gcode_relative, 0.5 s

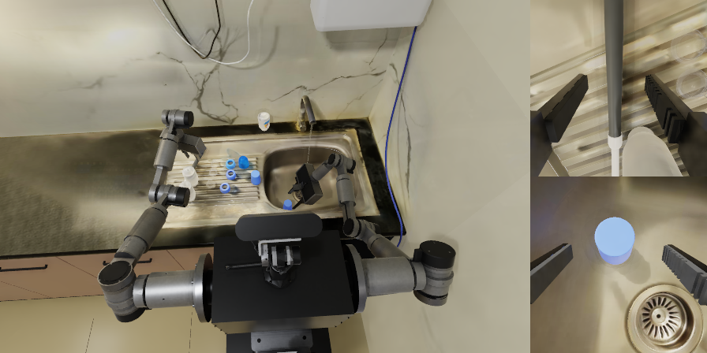R 472 -104 82, -6 47 -88, 99 14 0, 73. L 631 326 234, 15 -6 -99, -38 -92 0, 45. Camera -175 23 1314, 53 -1 -84, -5 -100 -3

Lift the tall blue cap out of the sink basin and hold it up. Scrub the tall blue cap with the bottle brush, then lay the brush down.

T1 G91 G1 X-6.0 Y20.0 Z-37.8 A0.1 B0.4 C0.1 S22.6
T2 G91 G1 X1.3 Y1.0 Z-41.1 A0.0 B0.5 C-0.3 S0.0
